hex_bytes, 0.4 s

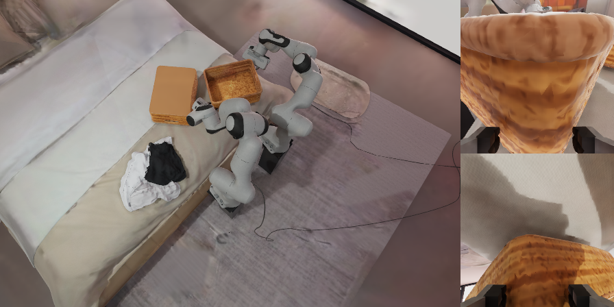R -118 1430 884, 43 57 70, -76 -20 62, 51. L 147 1431 1209, -51 51 -69, -79 5 62, 59. Camera 2010, 0 94 35, 100 0 0

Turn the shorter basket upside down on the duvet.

62483D6A995B764560610A377866D195B867AD045B
